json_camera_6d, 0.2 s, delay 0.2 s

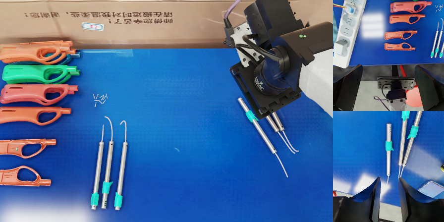R 179 -7 772, -7 16 99, 87 -47 13, 29. L -354 -40 552, 2 -11 99, 100 4 -1, 87. Camera 817, 0 -36 -93
{"right": {"position": [0.179, -0.007, 0.772], "rotation": [-0.484, -0.868, 0.108, 0.872, -0.470, 0.134], "gripper": 0.029}, "left": {"position": [-0.354, -0.040, 0.552], "rotation": [0.035, -0.993, -0.110, 0.999, 0.037, -0.012], "gripper": 0.087}}

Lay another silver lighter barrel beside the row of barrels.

{"right": {"position": [0.178, -0.017, 0.772], "rotation": [-0.470, -0.880, 0.062, 0.879, -0.460, 0.127], "gripper": 0.029}, "left": {"position": [-0.354, -0.040, 0.552], "rotation": [0.036, -0.993, -0.110, 0.999, 0.037, -0.013], "gripper": 0.087}}
